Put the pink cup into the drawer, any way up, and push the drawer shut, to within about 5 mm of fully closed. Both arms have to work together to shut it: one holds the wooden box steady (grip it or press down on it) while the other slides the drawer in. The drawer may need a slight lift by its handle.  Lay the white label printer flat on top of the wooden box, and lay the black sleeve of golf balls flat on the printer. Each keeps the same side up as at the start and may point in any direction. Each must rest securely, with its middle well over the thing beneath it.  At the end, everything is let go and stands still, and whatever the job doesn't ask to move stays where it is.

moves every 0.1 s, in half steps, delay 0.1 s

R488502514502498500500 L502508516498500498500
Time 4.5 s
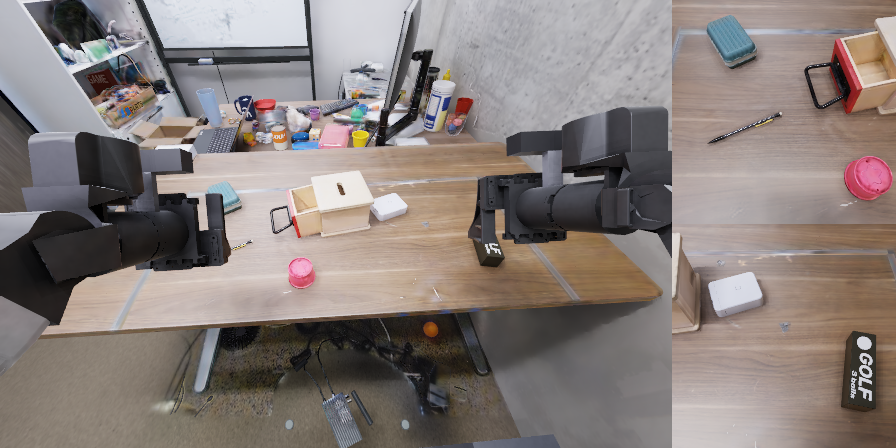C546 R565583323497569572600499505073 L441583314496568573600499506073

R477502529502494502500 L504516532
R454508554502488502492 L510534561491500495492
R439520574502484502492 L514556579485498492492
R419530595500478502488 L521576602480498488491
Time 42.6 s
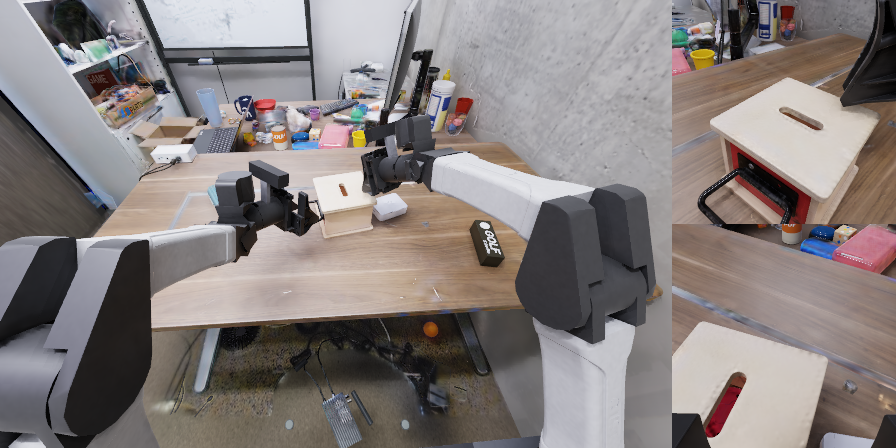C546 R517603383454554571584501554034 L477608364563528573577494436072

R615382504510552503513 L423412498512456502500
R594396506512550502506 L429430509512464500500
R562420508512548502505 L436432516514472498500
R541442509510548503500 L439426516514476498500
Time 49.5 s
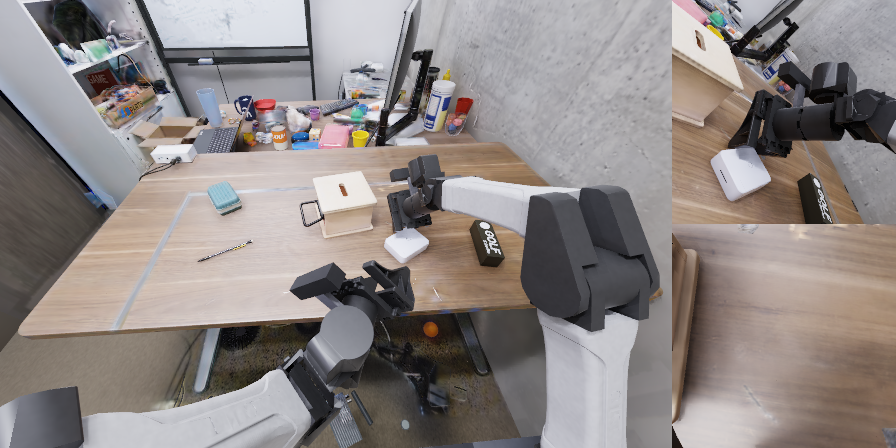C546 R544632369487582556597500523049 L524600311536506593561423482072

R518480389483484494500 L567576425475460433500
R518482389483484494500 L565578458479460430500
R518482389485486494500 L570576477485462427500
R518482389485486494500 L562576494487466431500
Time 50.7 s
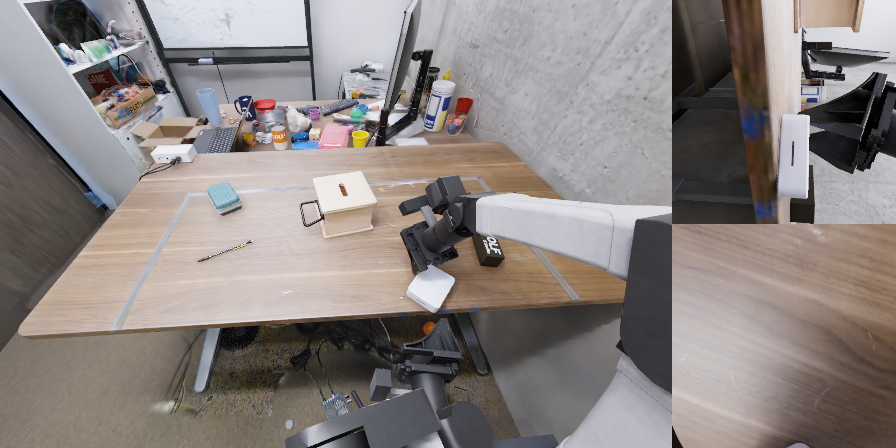C546 R549631336485592536592500538049 L549631300509510599502401510072

R499490476 L506500485
R500492482 L506500487
R501494490 L503500492
R501498494
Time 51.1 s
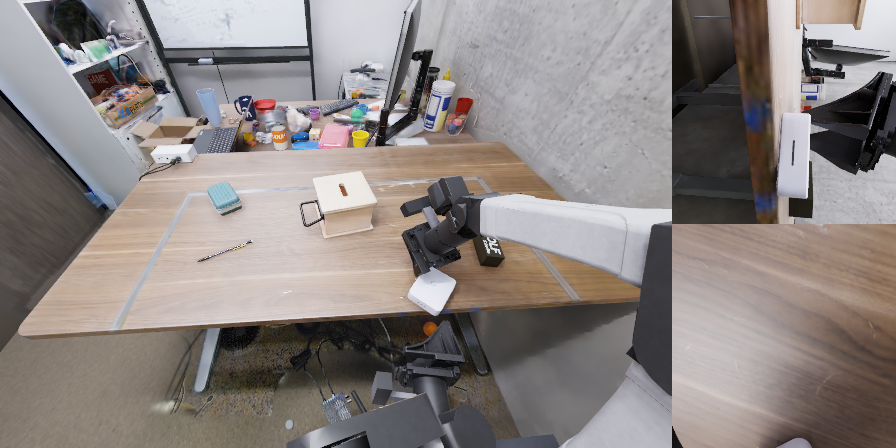C546 R550630333485593535592500539049 L550631298511511599501401511072

R500500496
hold
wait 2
R501502490 L500500514
R502502482 L503500528
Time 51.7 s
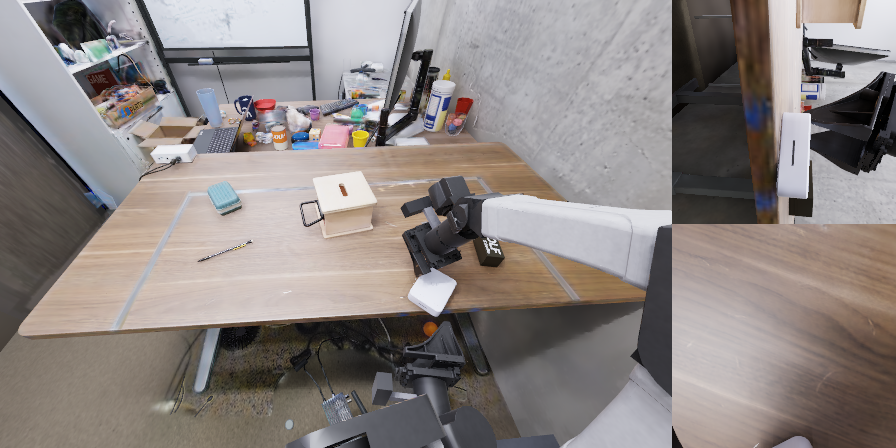C546 R550629333485593535592500539049 L550631298511511599501401511072

R501502478 L507498541
R500500480 L511498553
R498500482 L511502557
R496500484 L511510553501504506500
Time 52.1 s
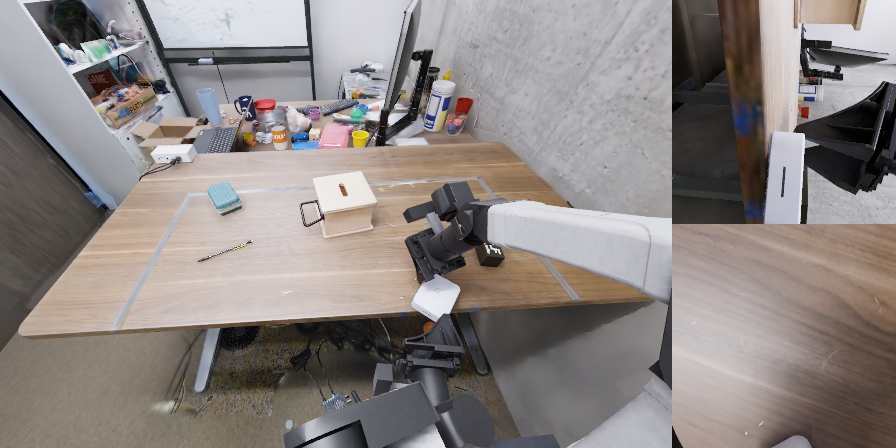C546 R551630328486593534592500539049 L551630303510510599498401510072

R495500493 L510514535501504508500
R496500500 L509512521501504506500
R497500506 L507506511500504504500
R497500506 L507504511
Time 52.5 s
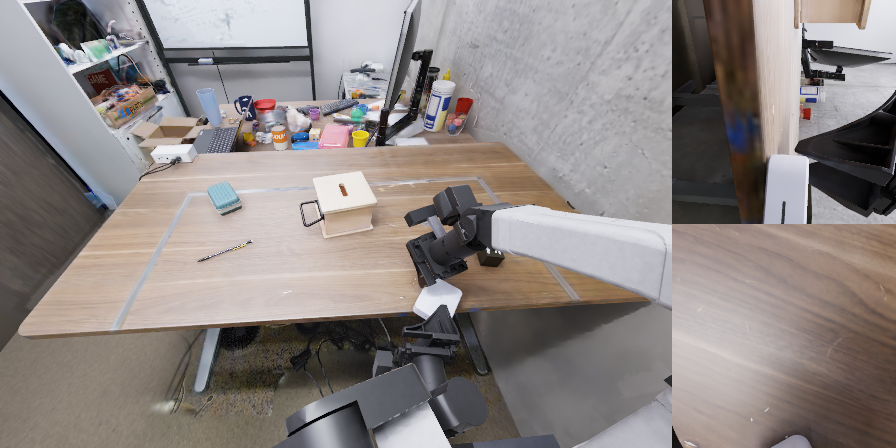C546 R551630326485593534592500539049 L551631307510511599500401511072

R497500506 L505502511
R497500506 L505502511
R497500506 L503504510
R497500504 L501504508
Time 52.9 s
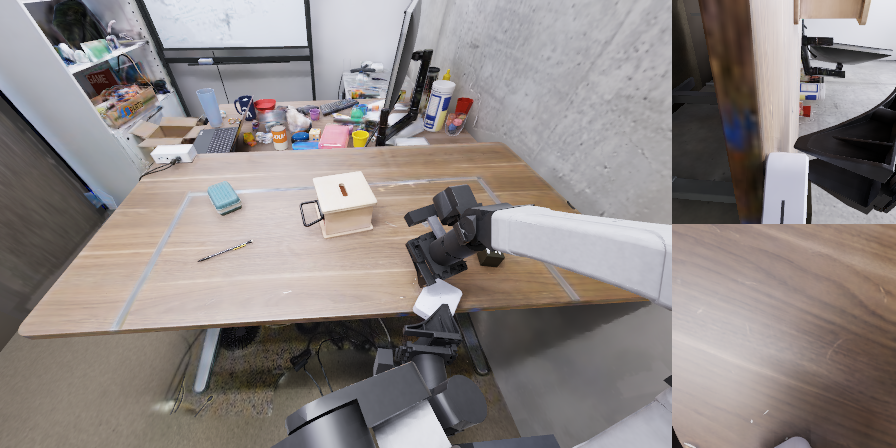C546 R551630326485593534592500539049 L552631307511510599500401510072

L500504504
hold
hold
hold
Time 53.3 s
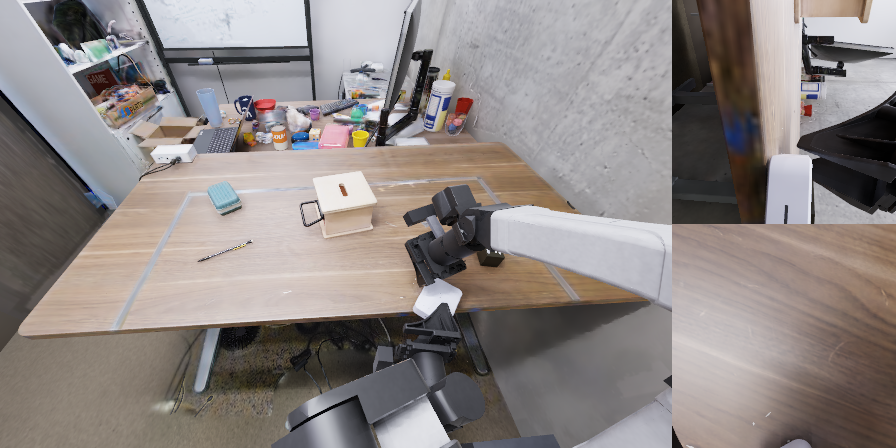C546 R550630326485593535592500539049 L552631308512511599501401510072

hold
L498500500500500500460
L498500500500500500460
L498500500500500500460
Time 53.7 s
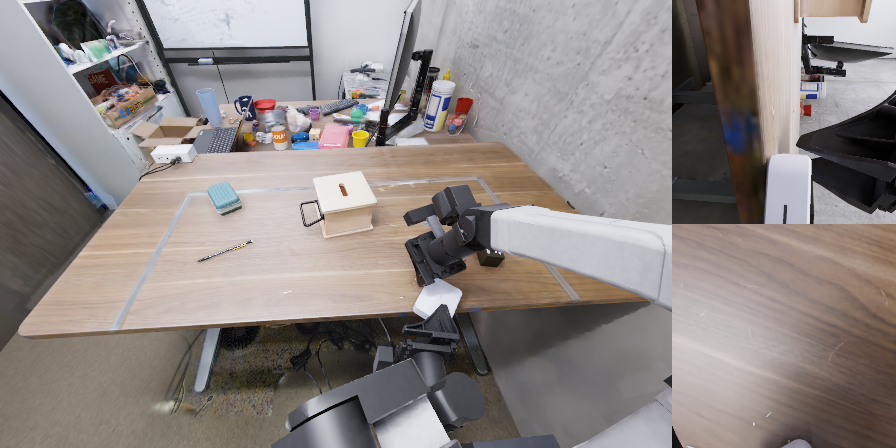C546 R550630326485593535592500539049 L552631308512510599501401510047

L498500500500500500464
L498502500498500502473
L498504498498500502475
L498504498498500502475
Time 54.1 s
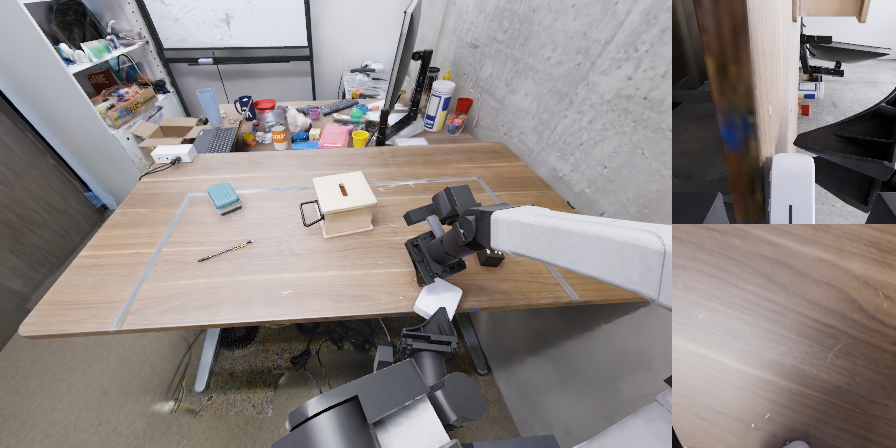C546 R550630327485592535592500539049 L552631308512510599500400510026

L498504500498500502475
R506488513506504499500 L498504500
R512474529512508500500 L498504498
R525452553525518503509 L496504499
R536428576535524504509 L496504499
R567408582545532506510 L496486499
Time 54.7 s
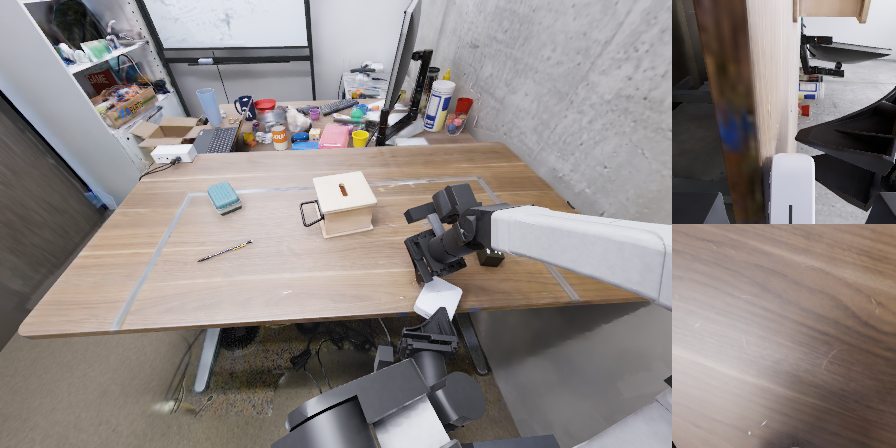C546 R551629329486591539593499536056 L552630308512510599500401510025

R593394581553538505500 L496468499
R615398564557542505510 L488436503
R626418539551542506507 L481406508504500498490
R628460510539538505507 L465368523507500493490
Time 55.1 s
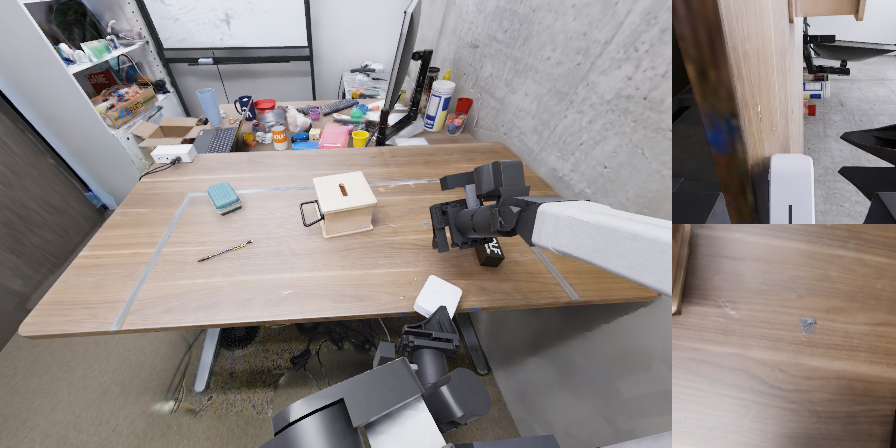C546 R564613344493573568599495516067 L551629308511513598506401513024

R625488501529532504500 L456332538510500485490
R600506494523524505500 L440314550510500481490
R578512492521520505500 L426320556510502481490
R560522493519514506500 L411348560504508485490
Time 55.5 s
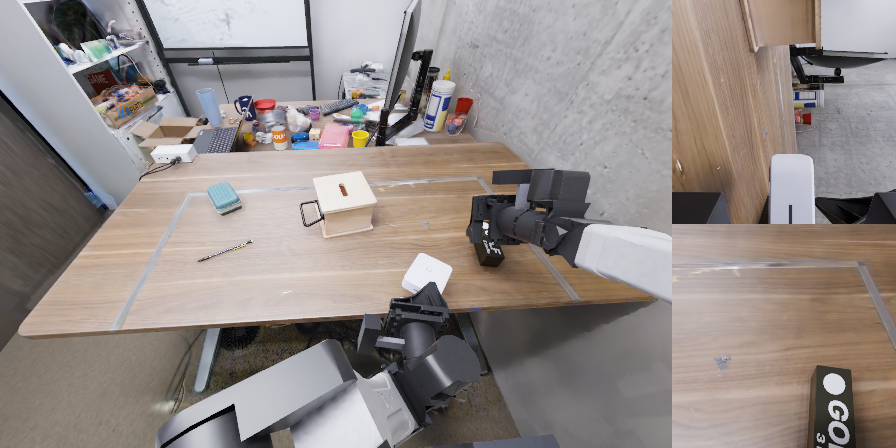C546 R584609347507558581600495495071 L542611316510514599507401514024

R556530493519514508500 L403374561499512490490
R547534492515512506500 L399390561497516490490
R535542490507510507500 L403392561499520488490
R519542490499504506500 L406392558500522488490
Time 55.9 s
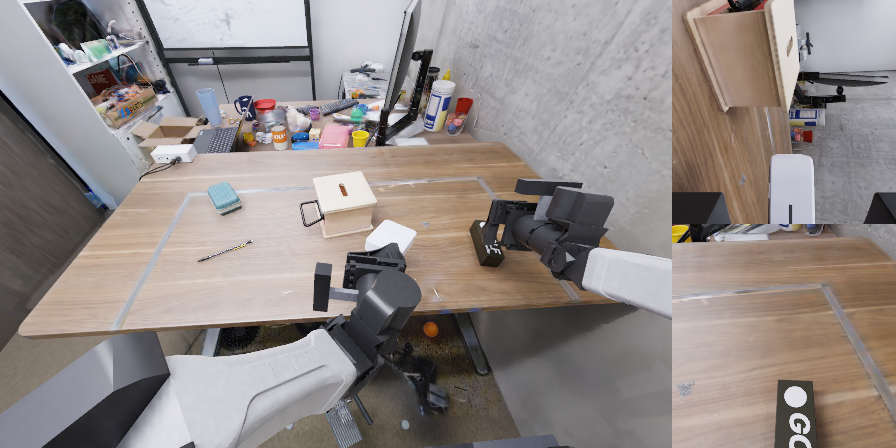C546 R593610348513546588599497487071 L524599327508520598509402520024

R509538489495502507500 L408392556500524488490
R507528489495500505500 L414386557503526490490
R505522491 L423368564506528487490
R507522491 L447352575514528486490
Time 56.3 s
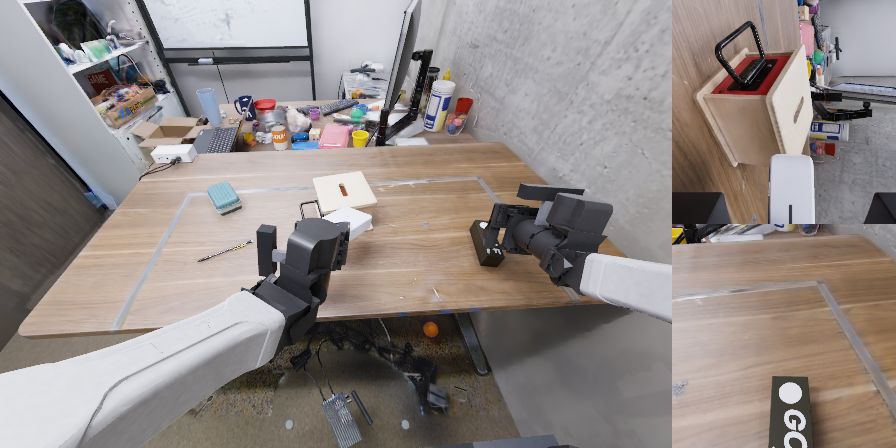C546 R594612348514545588599499485071 L498595340510536593511407535024

R507522491 L466348581518528486490
R505520491 L497368589517528490490
R501514494 L516406597511526495490
R500506498 L539446606506524497490
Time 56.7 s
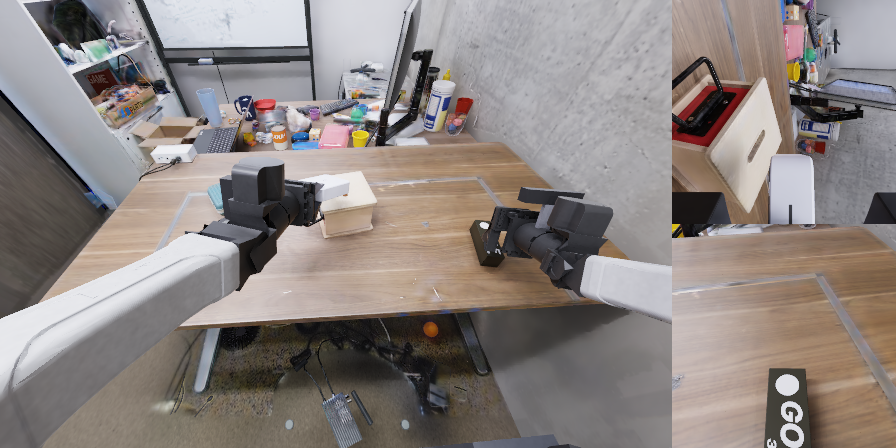C546 R595615347513546588599499485071 L488581355518537591509407536024

L552462612504520498490
L553464604508516497490
L548460593512514497490
L538470576514512496490
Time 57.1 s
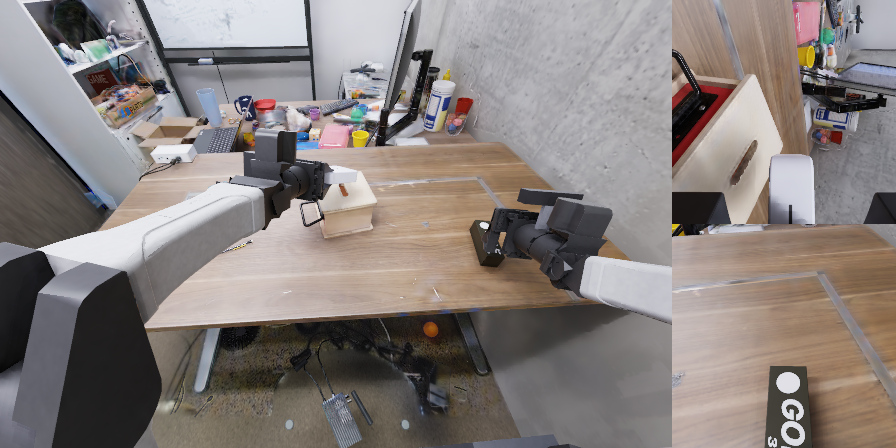C546 R595615347513547588599500486071 L493585371525545586513411543024

L534484566514510496490
L527494551512508497490
L521498542512506499490
L516478530514504498490
